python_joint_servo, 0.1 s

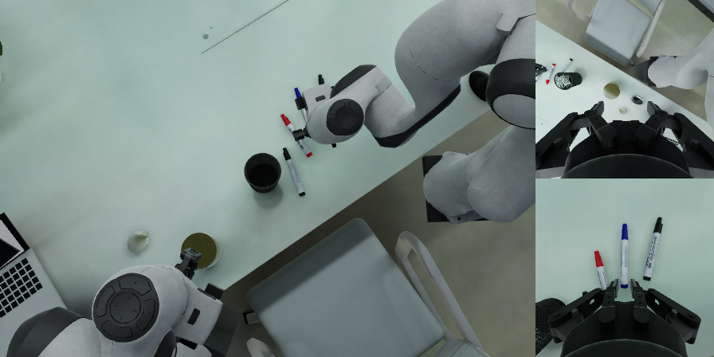R joints -43 13 11 -155 -75 169 68, 319 -191 28, 20 -5 -98, -25 -97 0, 26. L joints 6 -66 7 -163 6 95 54, 160 250 335, -1 2 -100, -50 87 2, 85. Camera 131 90 1159, 13 -10 -99, -56 -83 1
right.servo_j([-0.752, 0.220, 0.187, -2.710, -1.302, 2.958, 1.184])
right.gripper.move(0.026)
left.servo_j([0.108, -1.156, 0.125, -2.837, 0.112, 1.661, 0.947])
left.gripper.move(0.085)

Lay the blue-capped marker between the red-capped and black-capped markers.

right.servo_j([-0.754, 0.212, 0.192, -2.714, -1.282, 2.953, 1.166])
